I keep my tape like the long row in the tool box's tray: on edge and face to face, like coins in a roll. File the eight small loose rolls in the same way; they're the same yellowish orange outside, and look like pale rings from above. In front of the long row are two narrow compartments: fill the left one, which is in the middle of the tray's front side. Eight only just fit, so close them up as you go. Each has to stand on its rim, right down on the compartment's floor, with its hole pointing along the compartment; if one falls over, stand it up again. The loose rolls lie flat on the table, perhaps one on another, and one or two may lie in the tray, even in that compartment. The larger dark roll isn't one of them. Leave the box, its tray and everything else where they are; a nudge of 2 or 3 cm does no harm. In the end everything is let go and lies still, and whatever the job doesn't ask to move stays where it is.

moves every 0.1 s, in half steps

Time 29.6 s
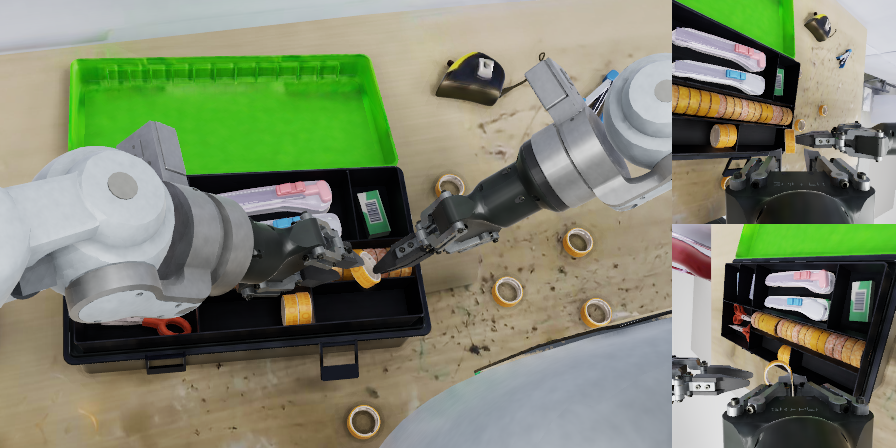C564 R539696327432570478566572522003e668606318 L532686326566571524567430523027e412595262

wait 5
L505512503
L510524509
L513524507
Re497484514 L511518507
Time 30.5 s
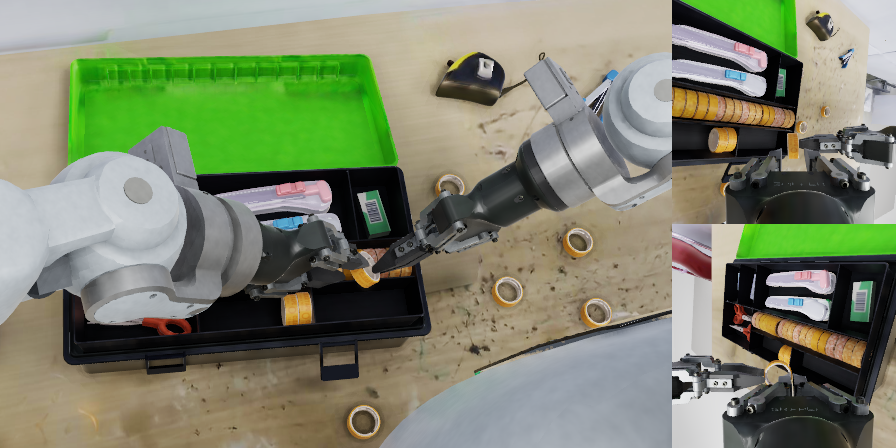C564 R538696327432570478566572522003e668606318 L534690327566571524567430523027e413597265

Re496480516 L507510504
L502504500
L500500500500500500480
L500500500498500500480
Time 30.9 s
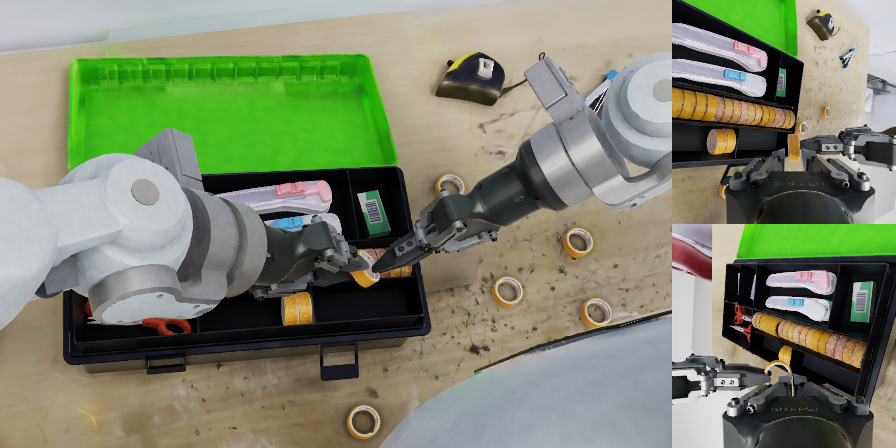C564 R538696327432570478566572522003e668604320 L535691327566571524567430523017e414598266

L500500500498500500487
Re497486512 L498500502500500500495
R503496503500500500519e497482512 L498500502500500500495
R505494503500498500519 L498500502500500500495
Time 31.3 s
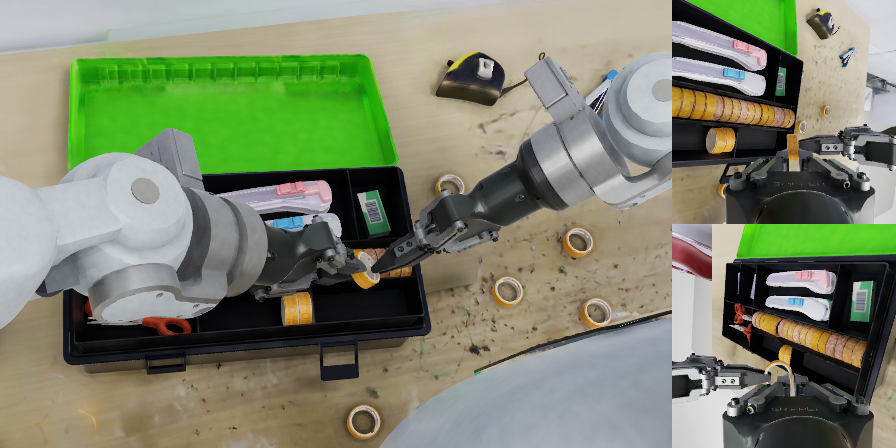C564 R539696327432570478566572522006e668603321 L535691327567571524567429523012e414598266

R513486505500500500515 L490508498
R523480507 L482514496500502502490
R556488515501508488500 L471516491496506518490
R583496523504514474500e533450471 L463514491493508529490
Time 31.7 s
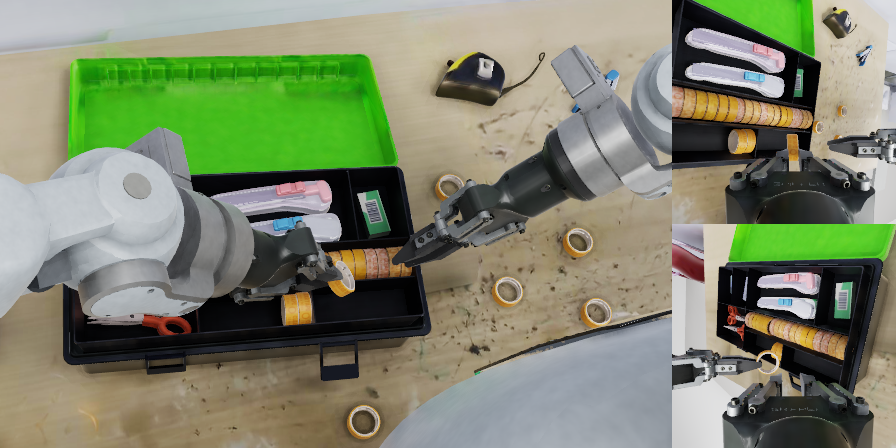C564 R547694330436574480572567520021e671598318 L529695326560578520574437524012e414597267

R601512525507520461500e529452472 L469500493491514537490
R606524522507524452500 L465500492490516545490
R597536514505524452500 L464496496491518547490e527502568
R589544514507524452500 L462500495489516547490e537508572
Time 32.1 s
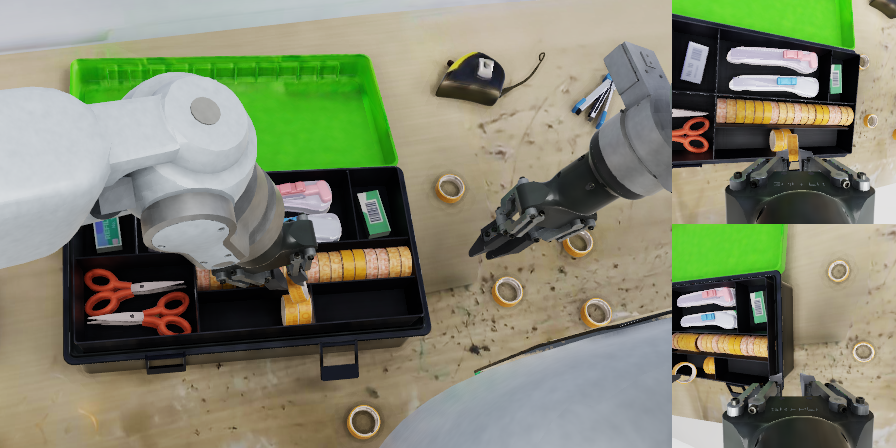C564 R569700335464593494593537507021e674593315 L519696324531595508593468519012e418595279

R584562511505524452500 L470504495491514539490
R580574510505524452500 L467506501494512534490
R570582506503520460500 L476514499496506519490
R561582504503516470500e473550518 L488520499498502508490e506522501
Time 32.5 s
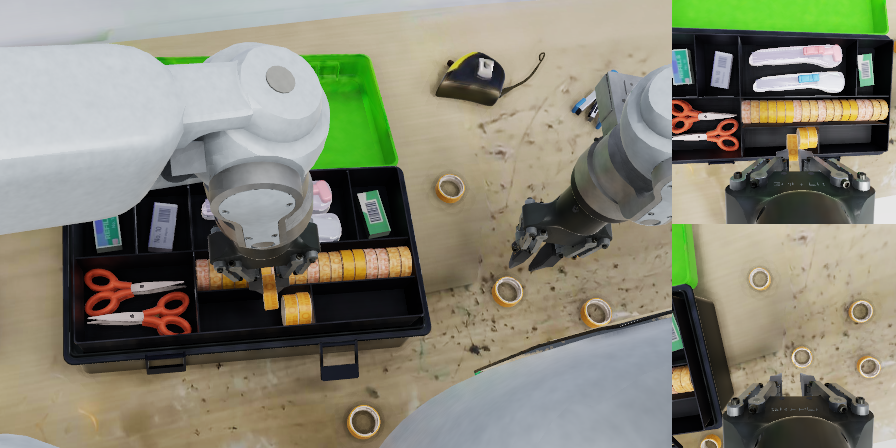C564 R585715338494600502600506493021e669598321 L514698323512599502598488513012e424595289

R546562504502508484500e490536500 L492514500e500524490
R529542500 L502504498
R516520504
R510508500
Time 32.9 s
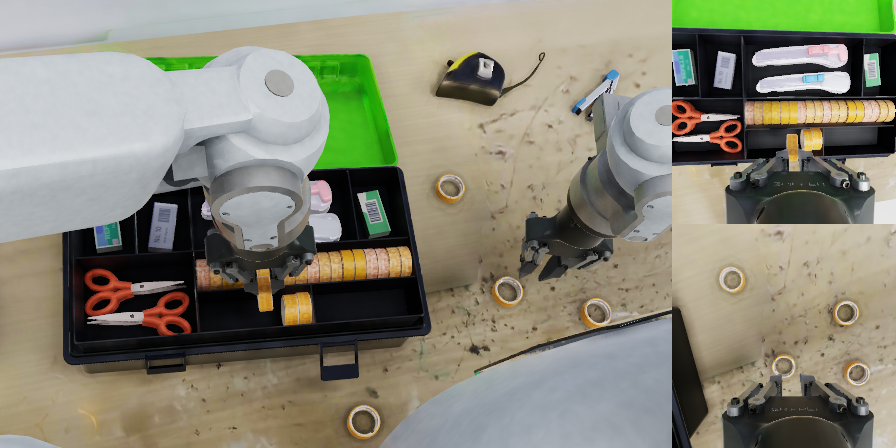C564 R590722339498600502600502490021e668602321 L513699323511599502598489513012e424598288

R504504499
R504504499
R504502499
hold
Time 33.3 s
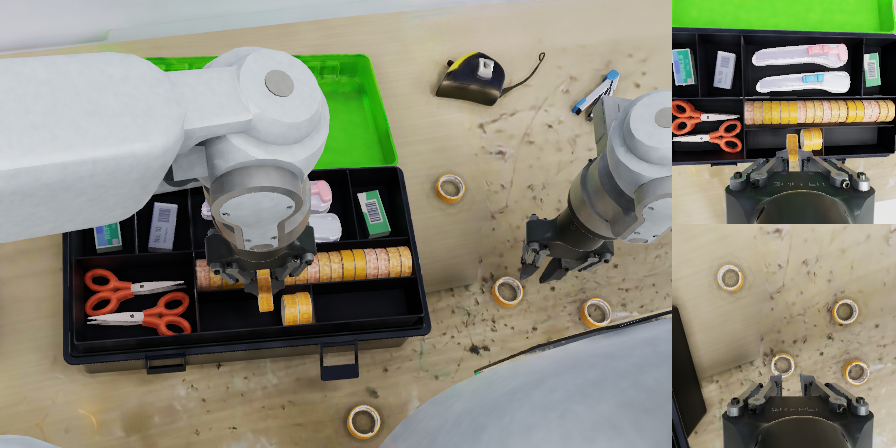C564 R590722339498600502600502490021e668602321 L513699323511599502598488513012e424598288

hold
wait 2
R502506500 L510508500
R502514500 L520516501
R504528499 L515530499
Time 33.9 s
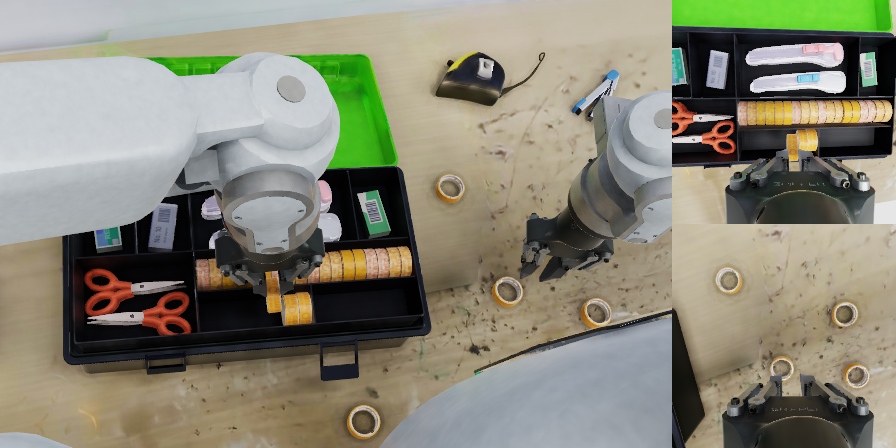C564 R591724340498600502600502490021e668602321 L516701324512599502598488513012e426600289

R505540495 L502542498
R505546495 L497544497e505534489
R503548495 L498538498e505534489
R503536497 L504526499
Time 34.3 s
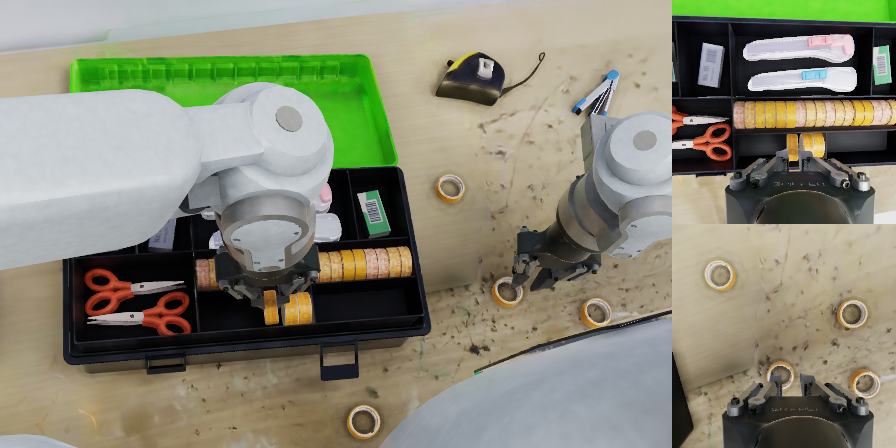C564 R591732339498600502600502490021e666605322 L516709323511599502598488513012e427605289

R503524495 L510516502
R500512498498500500478 L506508501
R499504496498500500478 L498506498
R499500496500500500488 L498504498
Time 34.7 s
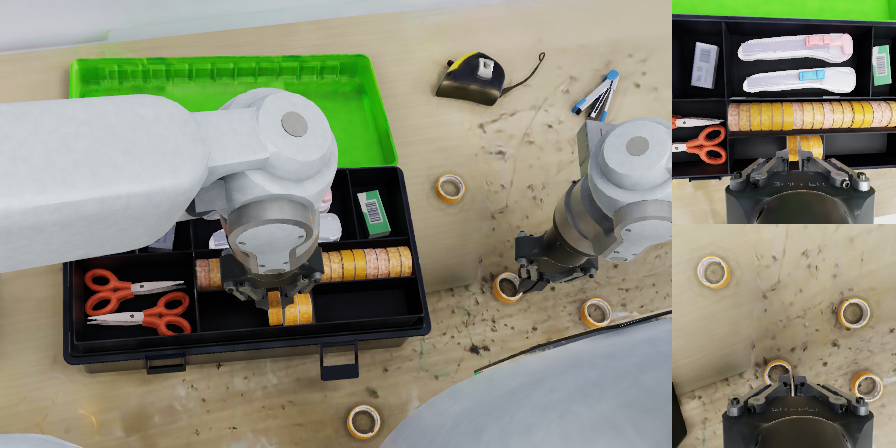C564 R592734339498600502600502490003e665606322 L517711324512599502598488513012e428606289

L498504498
R499486496 L498500500500500500514
R499474496 L498500500500500500506
R494442501e521484480 L498496498
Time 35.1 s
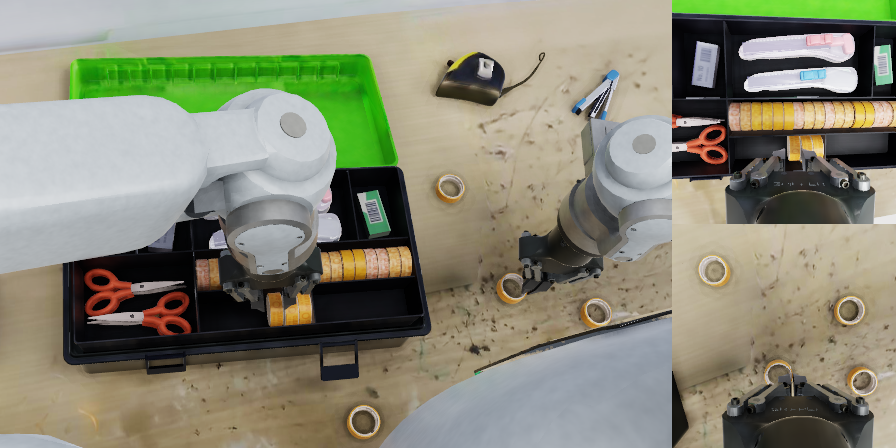C564 R592730339499600502600501490003e667605321 L517711324512599502598488513019e428606289

R487416503499500504497e528476476 L500490498
R460398495497492520497 L500478500e494500490
R438388492498482534497 L500466502e492498490
R418398489498478545497 L506450499503496488500
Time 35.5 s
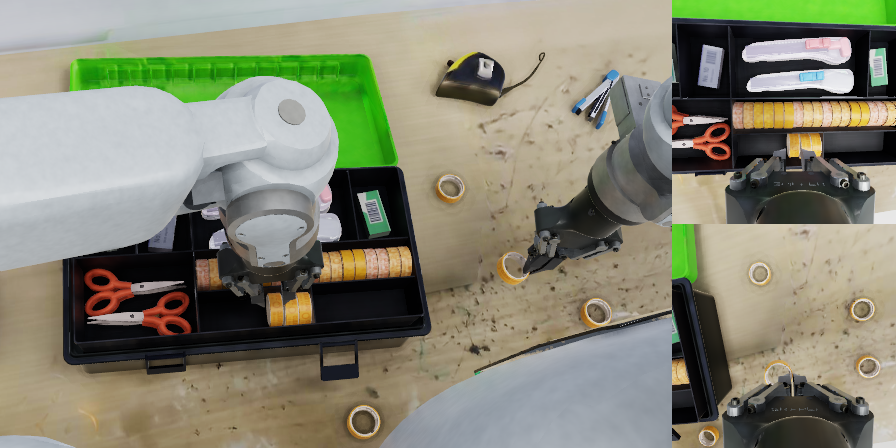C564 R583711337482598498598518499003e673598315 L517706323513599502598487514018e426606286

R405414486495476548497 L513434499505494479500
R397440483495476548497 L518434504510490463510
R391456483495478548497 L526442502513488452510
R388476476494478546497e483538512 L522452495512484449507e451492376
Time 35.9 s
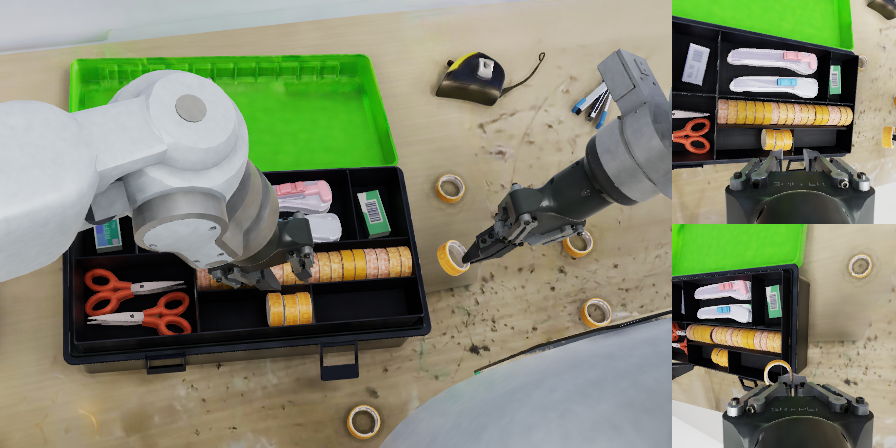C564 R560698332449585488584552514003e675596313 L520694325540591512589458520027e416601270

R382486477494476544497e470554524 L528452496512484447500e465494385
R392492477494482536497 L528458496510488455500
R407494483496488528497 L525464500509490463500
R435496487499492514497 L526482502505494477500
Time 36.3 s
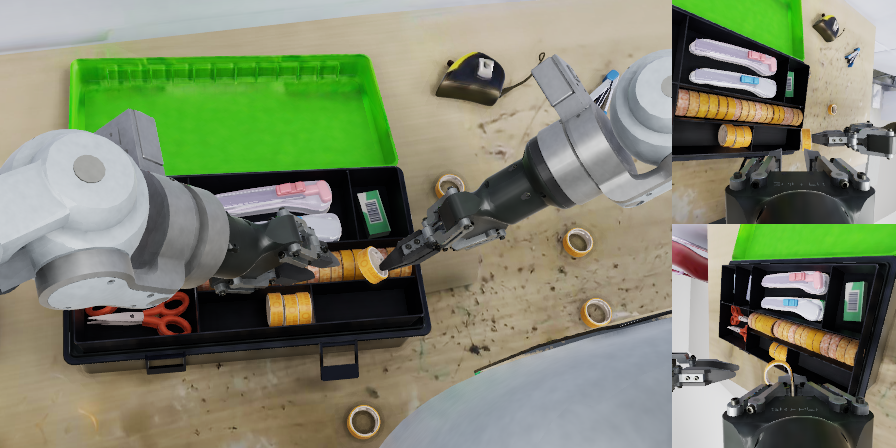C564 R539696328432570478567571521003e669605318 L526686325564573522570432522027e411600253

R459498493 L518504502500496490500
R478496499 L512504503
R491496502e496494509 L504504501
R497498503e498490508
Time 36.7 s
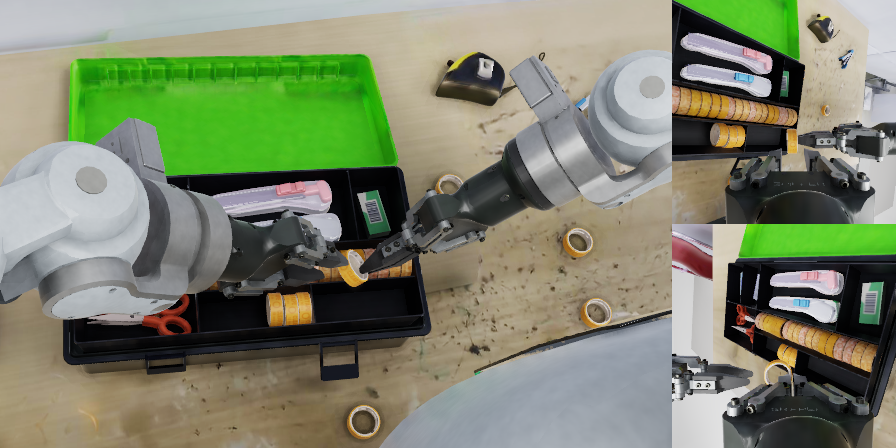C564 R535696327432570478566571522003e666607321 L528686325566571523567430523027e411601253

hold
hold
hold
hold
L507510506
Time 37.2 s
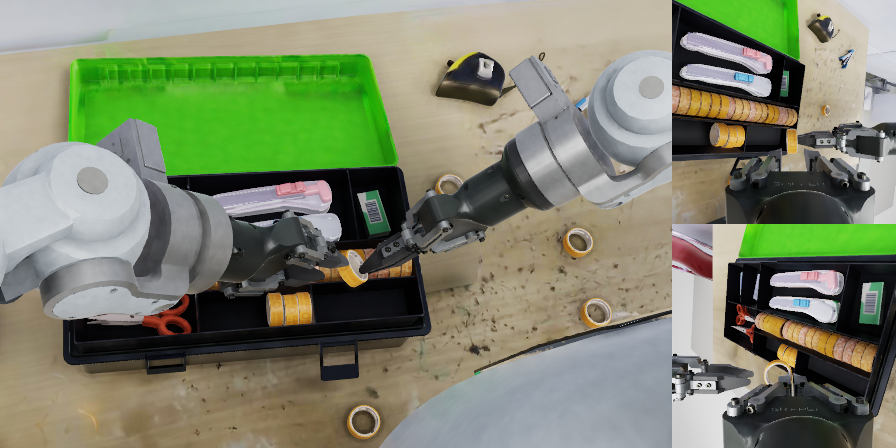C564 R535696327432570478566571522003e666607321 L528687326566571523567430523027e412601254

L514520511
L514520509
L513518507
Re497482514 L507510504
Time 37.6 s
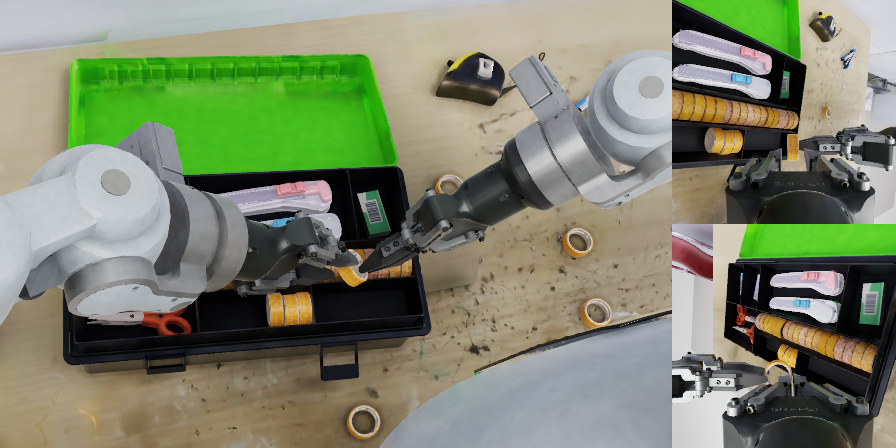C564 R535696327432570478566571522003e666607321 L531690327566571523567430523027e413604257

Re496478516 L502504500
L500500500500500500480
L500500500500500500480
L500500500500500500487
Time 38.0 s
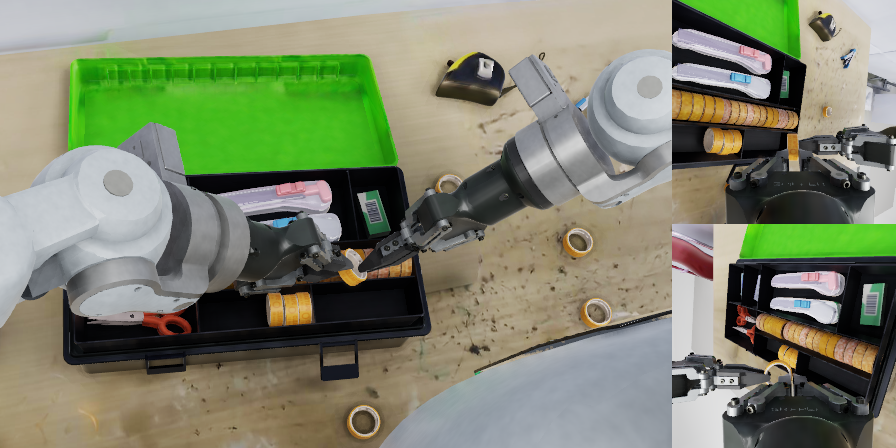C564 R535696327432570478566572522003e665605323 L531690327567571523567429523013e413604257

L500500500500500500495
R502498500500500502519 L500500500500500500495
R506496501500500502519 L500500500500500500495
R517486506500500500515e507470504 L490508498
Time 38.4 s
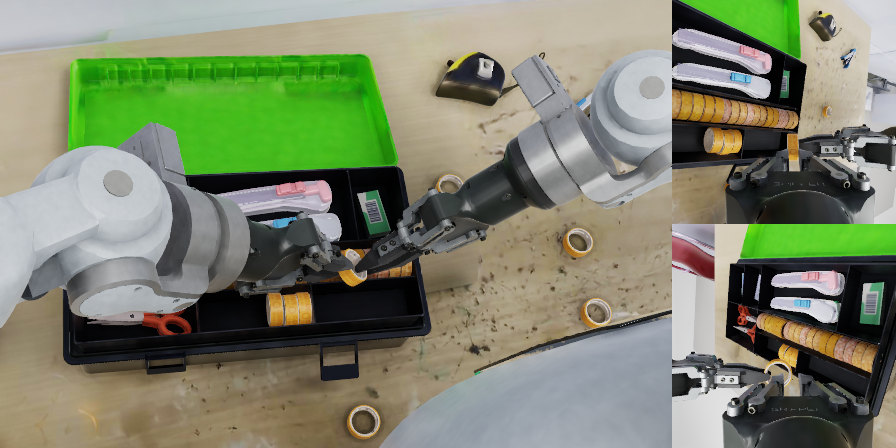C564 R536695327431569477566572522017e666604323 L531690327567571523567429523013e413604257

R524476510e514460501 L482514496500500502490
R546482541503506488500 L469518491496504518490
R565492566503512476500 L463514490493508529490
R577506596509518463500 L464500494493514537490
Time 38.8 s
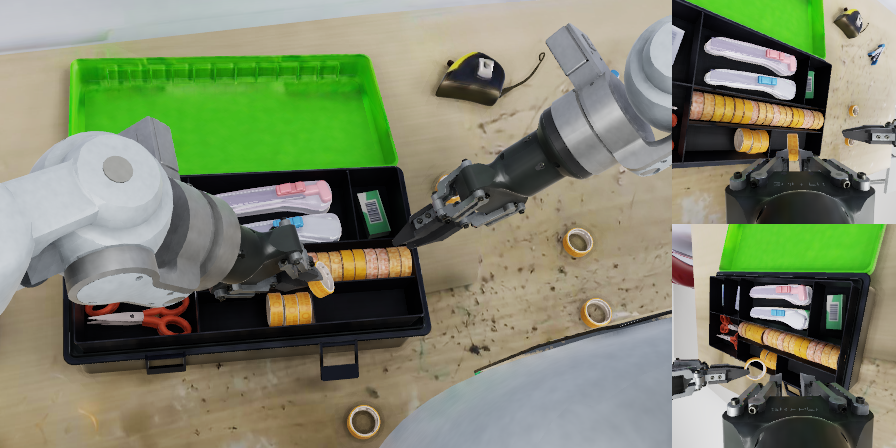C564 R545693334438576480573565519021e669596322 L525695326558579519576439524012e413603258

R579516611511522453500 L463500493490516545490
R575522612510524449500 L464498496489518547490
R570526606510524449500 L463500493491518547490e533512577
R566552597509524451500 L464504496493514541490e532514565
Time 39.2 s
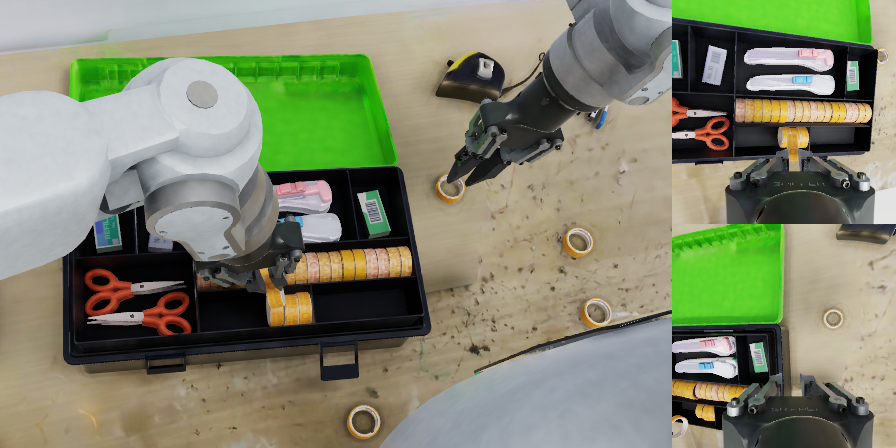C564 R563699355468595494594532508021e664593329 L515696323527596506594472518012e418604273

R563576591509524451500 L468506497492510533490
R547592564505518460500 L475512502497506520490
R531596544504512472500e443564526 L487518503501502506490
R523578524501506486500e470560503 L492512500
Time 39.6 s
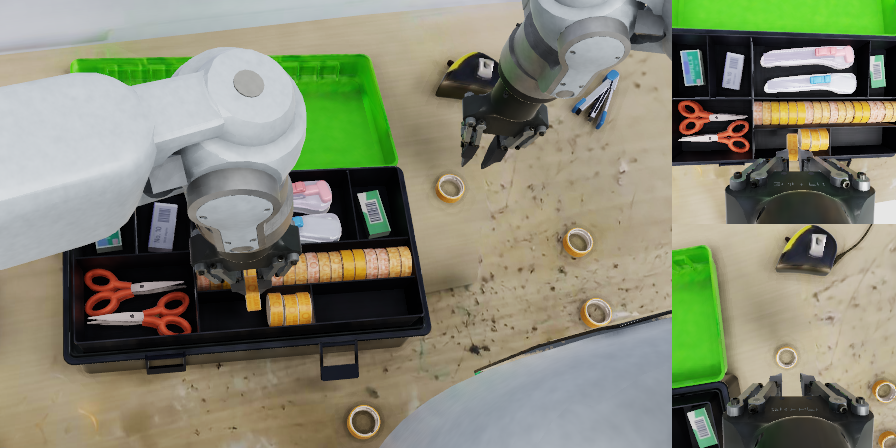C564 R573718370498600502600503496021e650601338 L510699323512599503598488514012e422605280

R510552510 L498506498
R504522511 Le500490508
R501506504 Le500490508
L499498504
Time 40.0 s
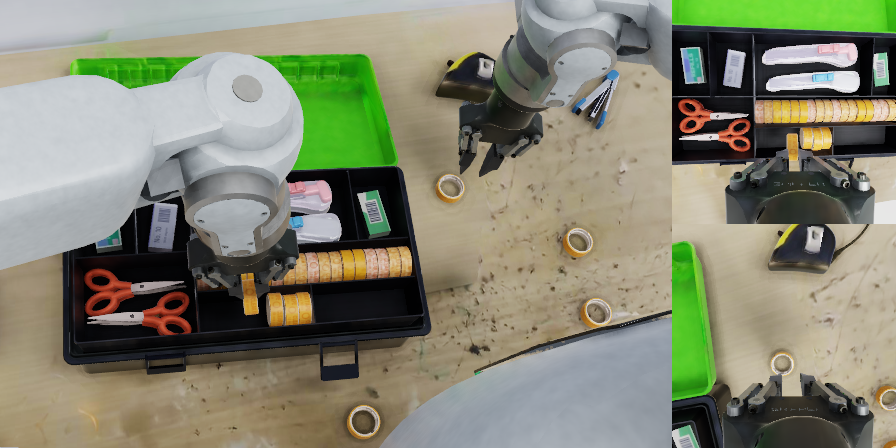C564 R575722371498600501600502494021e649605338 L510700323512599502598488514012e421604281

L502498502
hold
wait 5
R502508500 L508506500
R504514501 L516514500
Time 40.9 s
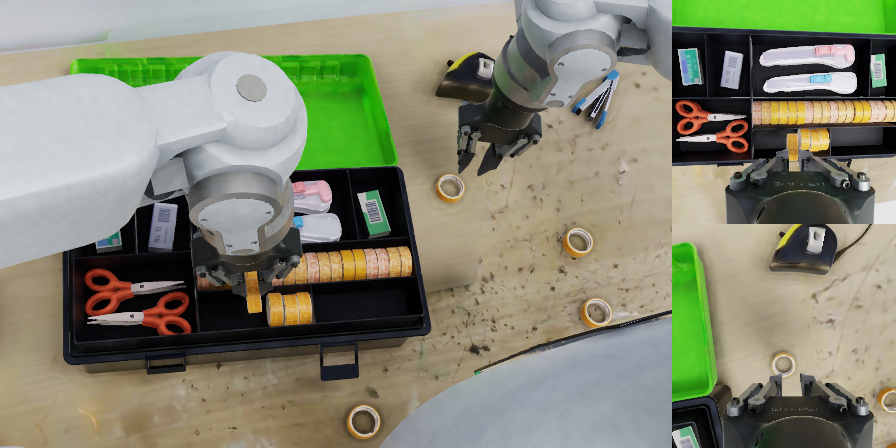C564 R574723372497600502600503495021e649605338 L511700323512599503598488514012e422604281

R508528502 L513530499
R508540502 L503542497
R507548497 L497544495
R505548497e487534495 L497540497
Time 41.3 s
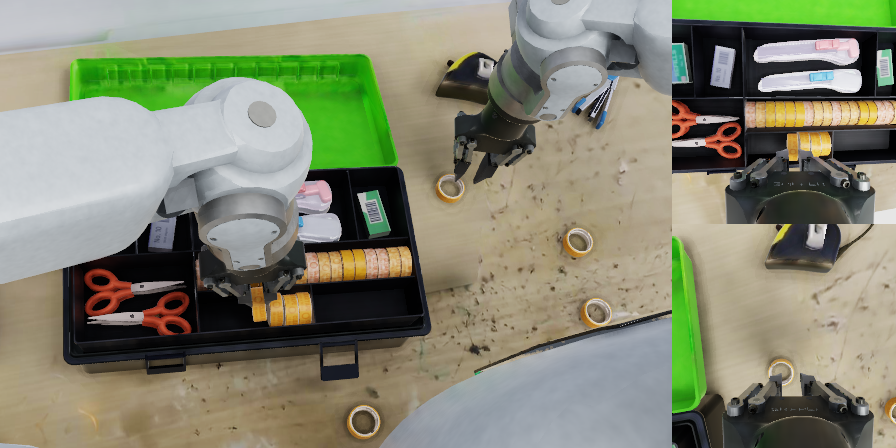C564 R575730373497600502600503495021e647608338 L512707323512599503598487513012e424608282

R503536497e491528494 L504530499
R500524498 L511520498
R500510502500500500478 L507512497
R500504500500500498478 L497508497
